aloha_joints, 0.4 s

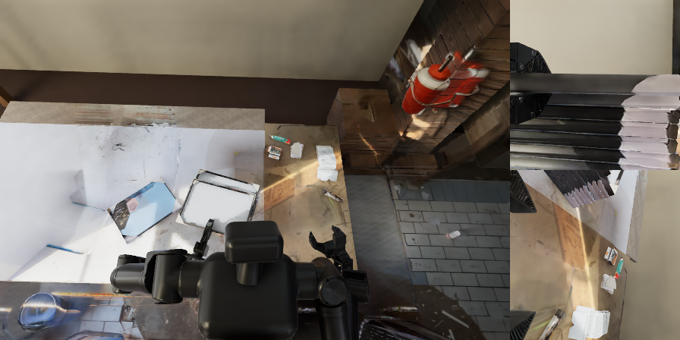R joints 54 -10 -26 -134 -13 18 29, 280 -330 266, 81 23 -55, 28 -96 1, 103. L joints -12 53 -90 -101 -23 43 67, 314 193 200, 96 -27 0, 0 0 -100, 19. Camera -88 -1 1538, 47 -1 -88, 2 -100 2
[-0.217, 0.923, -1.577, -1.757, -0.405, 0.758, 1.171, 0.18, 0.943, -0.175, -0.457, -2.332, -0.220, 0.306, 0.512, 1.00]

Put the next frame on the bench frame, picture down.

[-0.216, 1.020, -1.562, -1.901, -0.390, 0.811, 1.153, 0.00, 0.943, -0.175, -0.457, -2.332, -0.220, 0.306, 0.512, 1.00]
